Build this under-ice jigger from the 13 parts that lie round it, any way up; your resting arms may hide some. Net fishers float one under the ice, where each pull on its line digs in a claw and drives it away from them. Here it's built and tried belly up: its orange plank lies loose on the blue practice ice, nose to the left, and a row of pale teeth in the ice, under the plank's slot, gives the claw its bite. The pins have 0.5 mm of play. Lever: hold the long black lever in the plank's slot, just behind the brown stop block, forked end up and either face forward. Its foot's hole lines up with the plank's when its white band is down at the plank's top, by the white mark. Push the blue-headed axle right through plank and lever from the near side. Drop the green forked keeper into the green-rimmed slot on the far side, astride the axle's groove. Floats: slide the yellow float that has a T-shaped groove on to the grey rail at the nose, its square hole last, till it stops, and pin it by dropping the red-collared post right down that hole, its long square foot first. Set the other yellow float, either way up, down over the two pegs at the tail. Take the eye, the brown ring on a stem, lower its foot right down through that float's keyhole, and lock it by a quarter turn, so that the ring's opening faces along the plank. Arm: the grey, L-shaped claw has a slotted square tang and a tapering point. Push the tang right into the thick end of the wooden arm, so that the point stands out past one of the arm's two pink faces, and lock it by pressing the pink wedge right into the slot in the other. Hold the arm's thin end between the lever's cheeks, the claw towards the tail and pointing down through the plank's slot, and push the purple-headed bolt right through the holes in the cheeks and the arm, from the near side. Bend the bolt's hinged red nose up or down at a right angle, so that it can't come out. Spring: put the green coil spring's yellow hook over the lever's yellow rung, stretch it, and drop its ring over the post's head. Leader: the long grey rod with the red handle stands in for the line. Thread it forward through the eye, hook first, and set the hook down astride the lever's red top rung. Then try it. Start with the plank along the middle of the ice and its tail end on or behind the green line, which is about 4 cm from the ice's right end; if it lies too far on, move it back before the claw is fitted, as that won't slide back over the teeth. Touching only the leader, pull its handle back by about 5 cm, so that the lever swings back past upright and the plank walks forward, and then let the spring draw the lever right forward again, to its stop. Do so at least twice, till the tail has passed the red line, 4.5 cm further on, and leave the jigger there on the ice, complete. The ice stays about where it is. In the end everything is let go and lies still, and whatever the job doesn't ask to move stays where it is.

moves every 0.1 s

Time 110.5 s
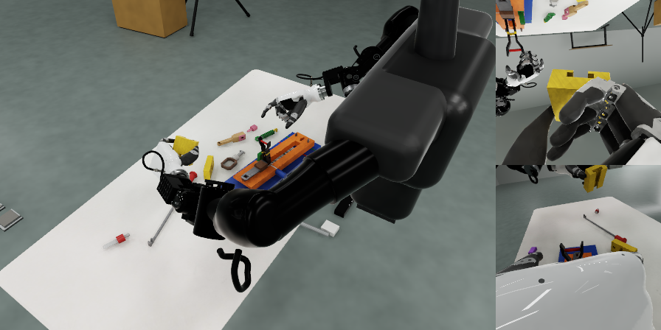C541 R517668497436527428428511568088e614610539 L456655451536508593408488537057e499614350

R500499503e502500500
hold
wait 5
R502504504502500500500e502501500
R510514511505500498500e509504500
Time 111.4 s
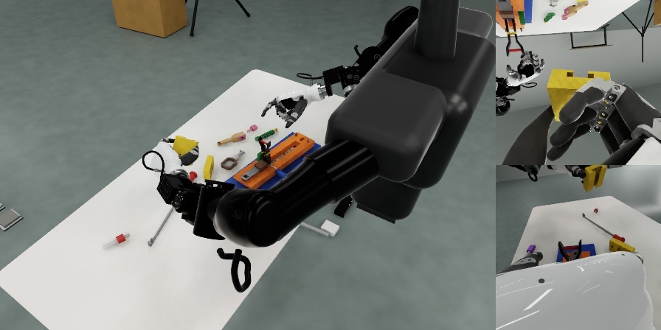C541 R518669499437529428427509568088e616611539 L456655451536508593408488537057e499614350

R521526522509501495500e519506499
R532537531513501493500e526507498
R541543535516501491500e530506497
R547545536516501489500e530505496
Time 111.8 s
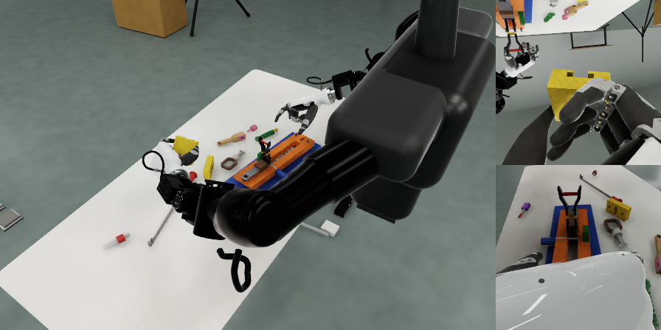C541 R532684511441549437428502569088e625613538 L456655451536508593408488537057e499614350

R547541534515500489500e528502495
R541533528513500490500e522501496
R527520517508500494500e514500497
R512508506502500498500e506499499
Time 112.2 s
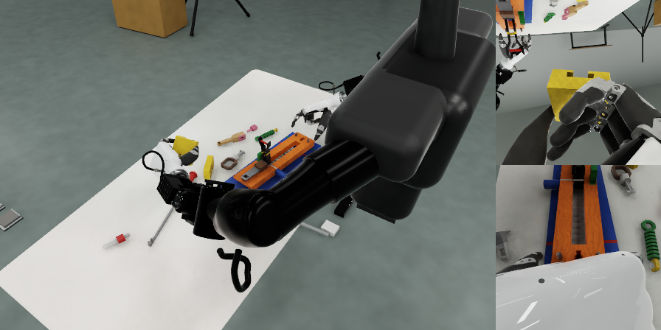C541 R545695520447565445427499569088e633614536 L456655451536508593408488537057e499614350

R503501501
hold
hold
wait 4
R498505498
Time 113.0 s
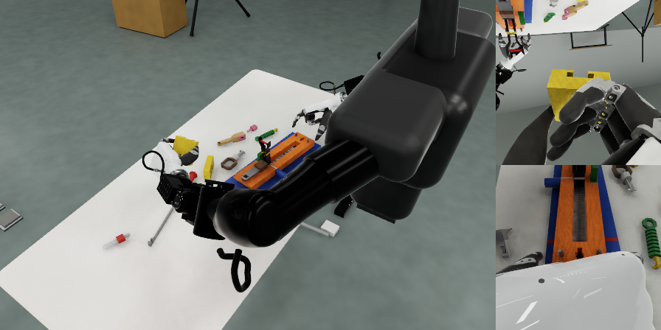C541 R546695520447565445427499569088e633614536 L456655451536508593408488537057e499614350

R497510497
R497511496
R498510497
R499506498
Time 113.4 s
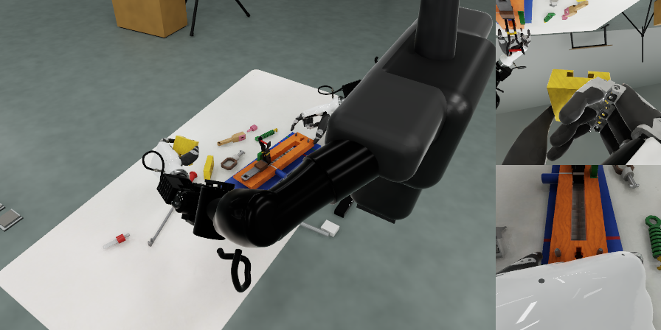C541 R544699519447565445427499569088e632617536 L456655451536508593408488537057e499614350

R499506498e504509496
R499507498e504511495
R500509498
R499508498
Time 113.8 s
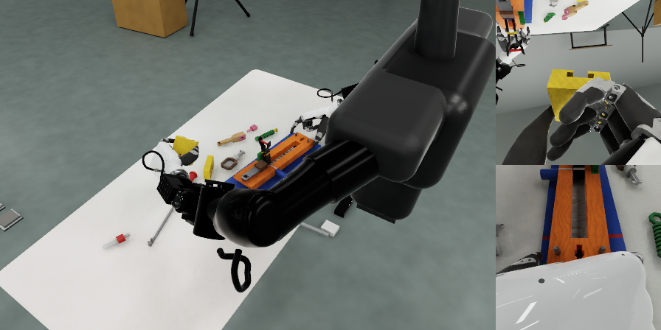C541 R544701519447565445427499569088e632620534 L456655451536508593408488537057e499614350

R499504498
R500502499
hold
hold
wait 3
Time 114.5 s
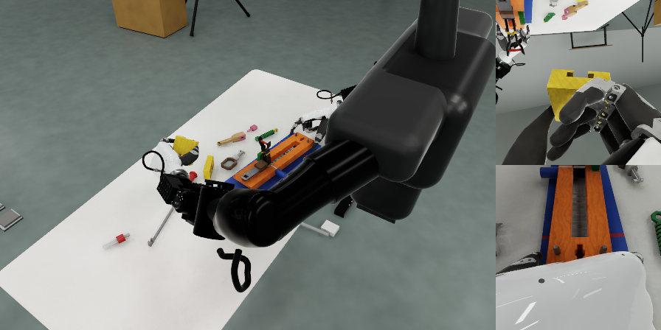C541 R544702518447565445427499569089e632621534 L456655451536508593408488537057e499614350

R500500500500500500460
R500500500500500500460
R500500500500500500460
R500500500500500500460
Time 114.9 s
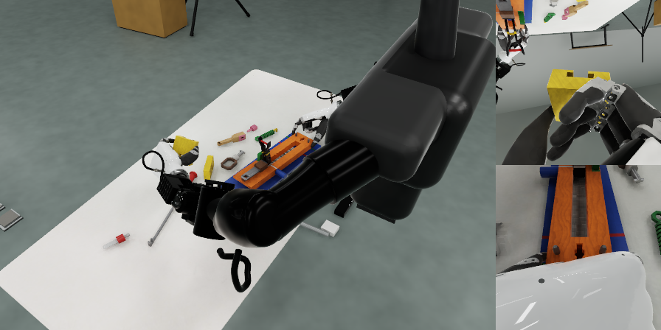C541 R544702518447565445427499569075e632621534 L456655451536508593408488537057e499614350

R500500500500500500460
R500500500500500500460
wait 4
R498500503500498500490
R497500505500497500490
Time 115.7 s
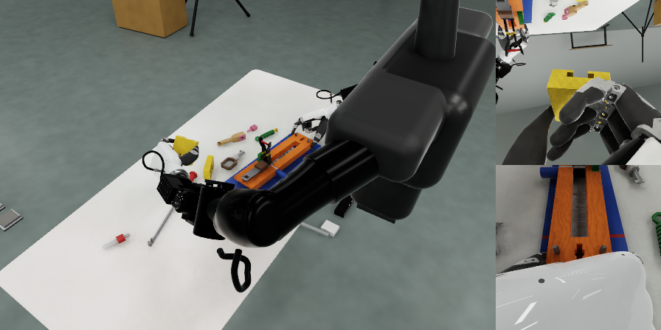C541 R544702519448564444426500567075e632621534 L456655451536508593408488537057e499614350

R497500508501497499490
R498500507
R500500504
R501500503
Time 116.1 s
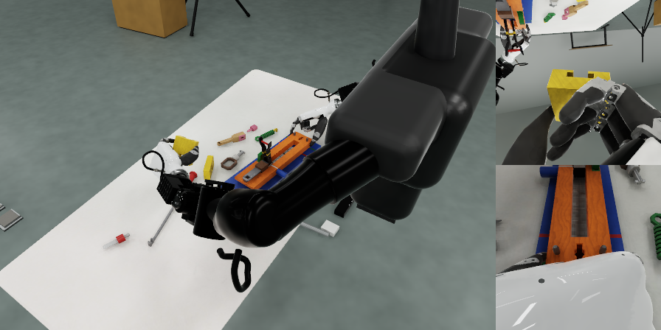C541 R543702520450565443424500565075e631620534 L456655451536508593408488537057e498614350

R501500503
R500500503
R500500502
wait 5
L502502503499501500490e499500502
L509509511497502499490e496500507
L519517521494504497490e492499514
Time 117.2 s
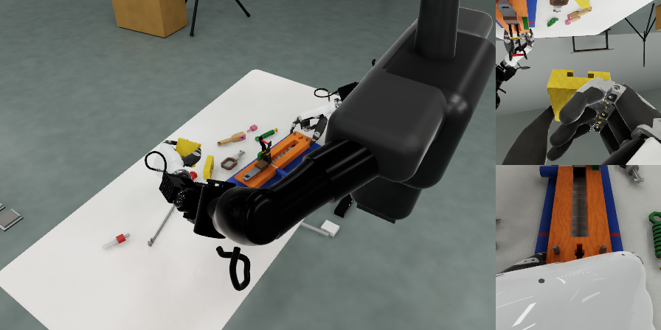C541 R543702520450565443425500566075e631620535 L458659453538512592408491539057e497613352

L529521531491506497490e489498521
L536524536488508498490e487496527
L542527536486510499490e486493533
L543528532484510501490e486489537
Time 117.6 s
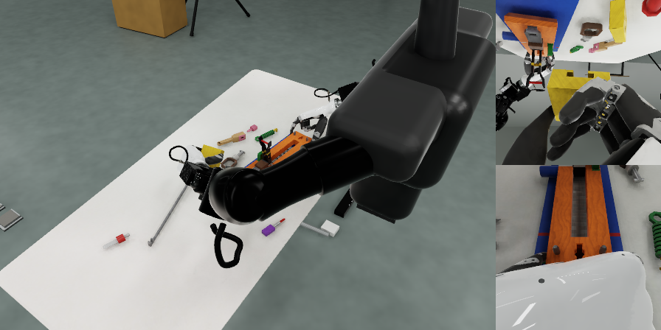C541 R543702520450565443425500566075e631620535 L473674464547529583413504548057e493611362

L541527526483510504490e488485539
L536527517482510507490e490481540
L528525508481509509490e493478540
L518520500482508511490e496477536
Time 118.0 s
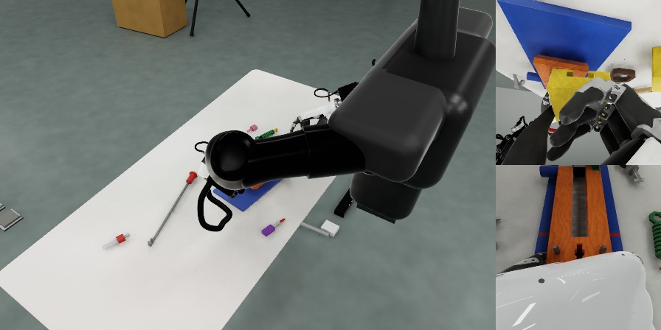C541 R543702520450565443425500566075e631620535 L486688466552556565418512556057e489604377

L509514495484506512490e499477532
L502510492486505511490e500479527
L498505494490504509490e501484520
L497501497495502506490e501490512
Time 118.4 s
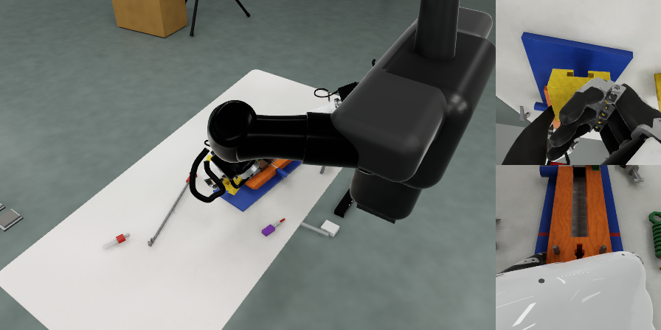C541 R543702520450565443425500566075e631620535 L486693462546573550419511558057e489598386

L500499500498501502490e501495505
hold
hold
hold
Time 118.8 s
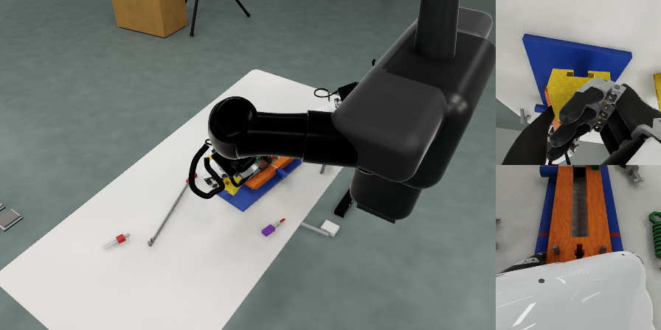C541 R543702520450565443425500566075e631620535 L486693462546574549420511558057e490596388

hold
L506504500496504504490e502494514
L514510497489511511490e509483539
L513507498488513513490e513480545
L508499506495509508490e509487526
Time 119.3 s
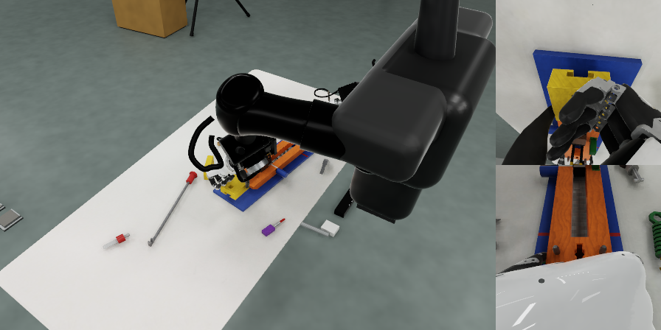C541 R543702520450565443425500566075e631620535 L490696460541585534425509566057e492592398

L502498505499503503490
hold
hold
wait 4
L501499501500501501490
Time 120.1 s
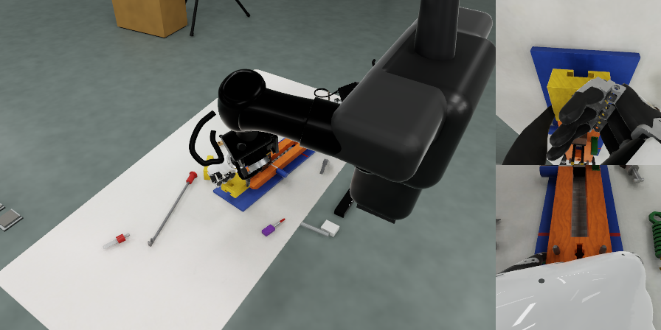C541 R543702520450565443425500566075e631620535 L490696461540586533426509567057e493591400

L502499502
L502499502
L502500502
L503500503
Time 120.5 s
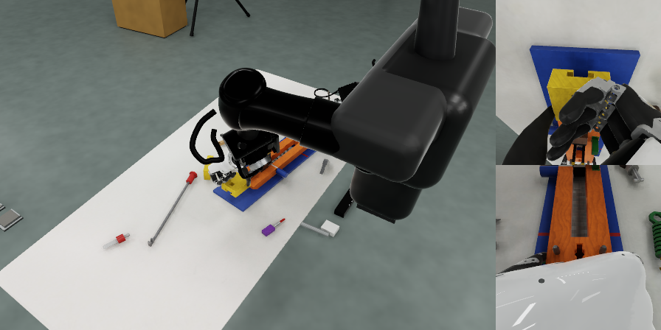C541 R543702520450565443425500566075e631620535 L490696461539586532427508567057e493591401

L504500504
L503500504e498505496
L504499504e498505495
L505501502
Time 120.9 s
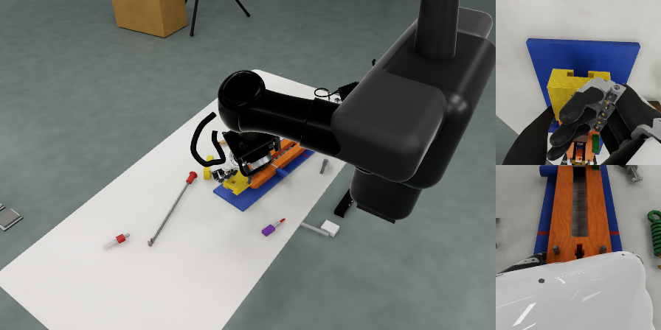C541 R543702521450566444425499566075e631620535 L491696463539586532427508568057e493592401

L503501501
L504500503
L504500503500501500490
L504500503
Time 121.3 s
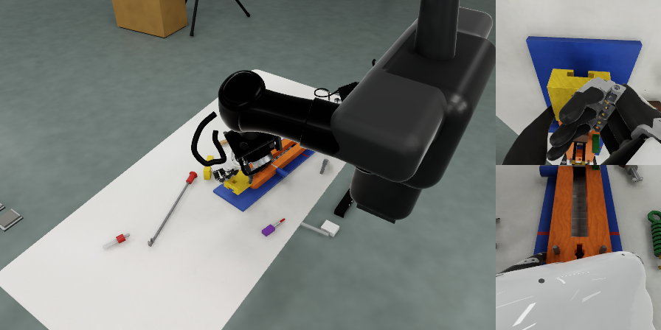C541 R543702521450566444425499566075e631620535 L492696464539586532427508568057e493592401

L504500503
L505500504
L506500505
L505500504
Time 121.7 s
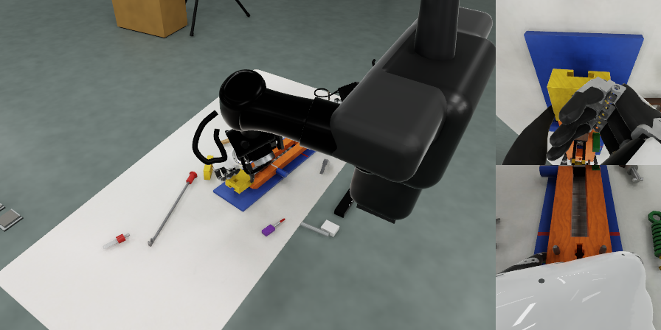C541 R543702521450566443425500566075e631620535 L493696465539587532427507568057e493592402

L505500504e499504499
L504500503e499504499
L503501502
L503501503
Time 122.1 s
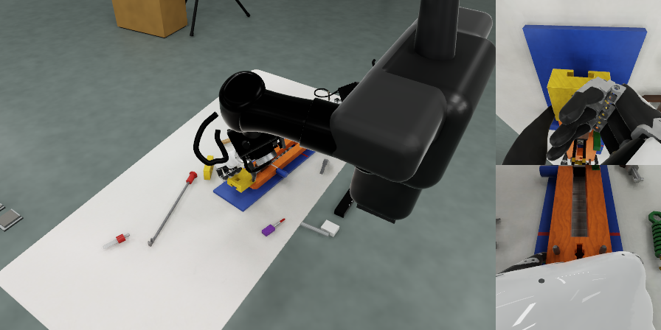C541 R543702520450566443425500566075e631620535 L495696466539587532427508568057e493593402

L504500504
L504500504
L503500503
L504500503
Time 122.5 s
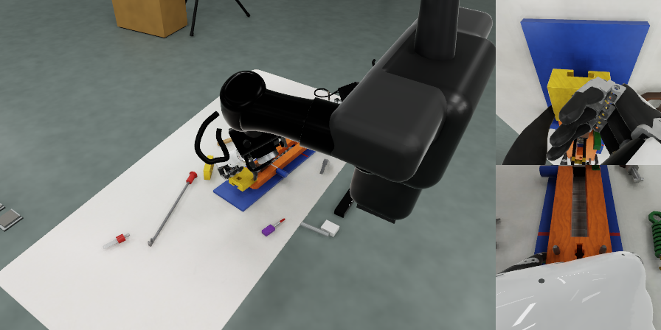C541 R543702520450566443425500566075e631620535 L496696467539587532427508568057e494593404

L504500504
L504500504
L504500504
L504500503
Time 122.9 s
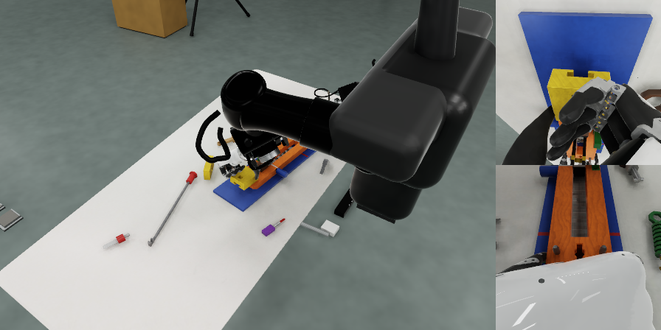C541 R543702520450566443425500566075e631620535 L497696468539587532427508568057e494593405

L504500504
L504500504
L504500504
L504500504
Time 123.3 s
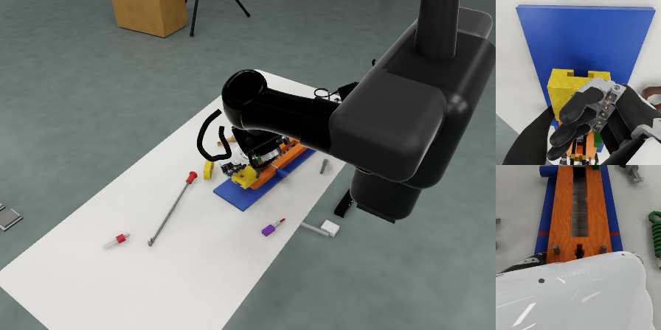C541 R543702520450566443425500566075e631620535 L498696470539587532427508568057e495594406

L504500504
L504500504
L504500504
L504500504
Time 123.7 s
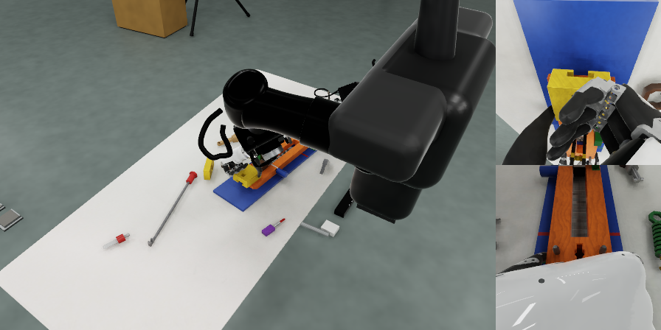C541 R543702520450566443425500566075e631620535 L499696471539587532427508568057e495594407

L504500504
L504500504
L504500504
L504500504
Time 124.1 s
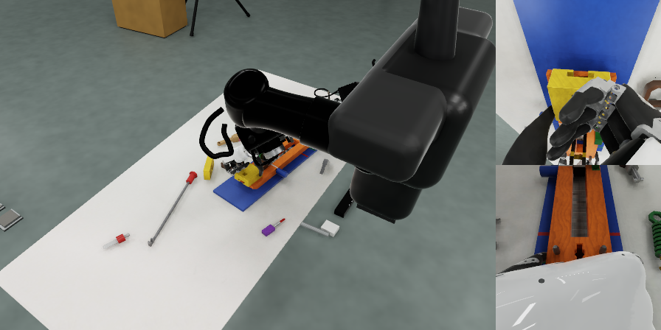C541 R543702520450566443425500566075e631620535 L500696472539587532427508568057e495594408

L504500504
L504500504
L504500503
L504500503
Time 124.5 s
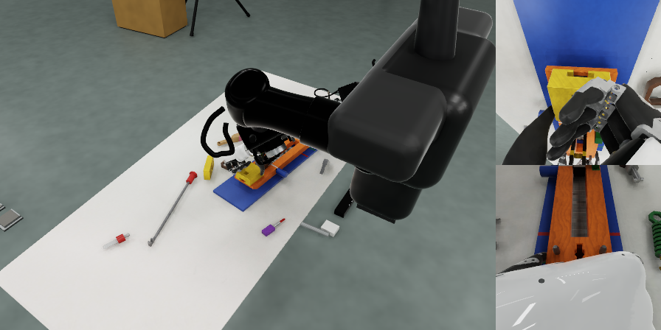C541 R543702520450566443425500566075e631620535 L501696473539587532427508568057e496594409

L504500504
L505500505
L505500505
L506500504
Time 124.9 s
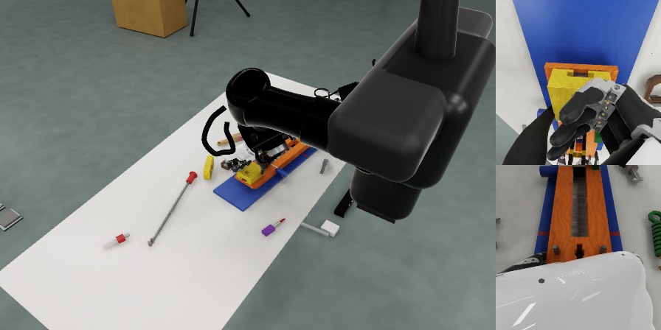C541 R543702521450566443425500566075e631620535 L501696474538587532427508568057e496595410

L505500503
L503500502
L500500500
hold
hold
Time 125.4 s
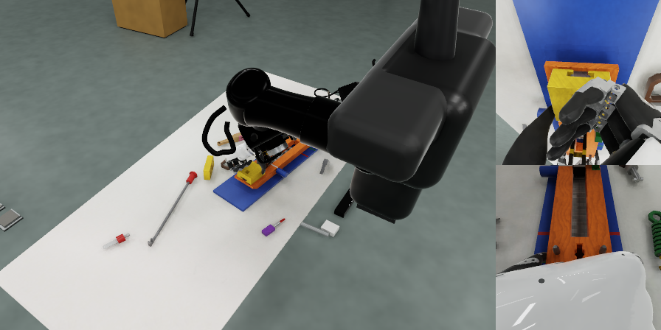C541 R543702521450566443425500566075e631620535 L502696474539587532427508568057e496595410

hold
hold
hold
hold
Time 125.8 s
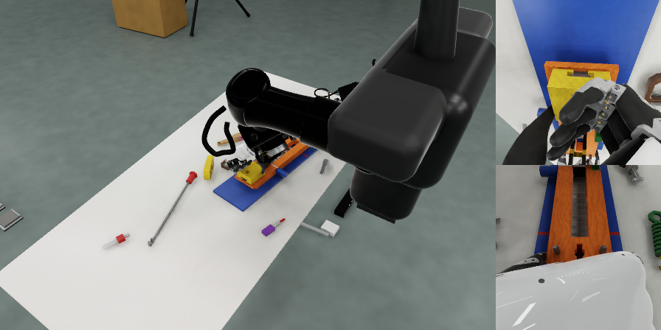C541 R543702521450566443425500566075e631620535 L502696474539586532427508568057e496595410

L500500500500500501527
L500500500500500501527
L501500500500500500521
L500500500499500500505
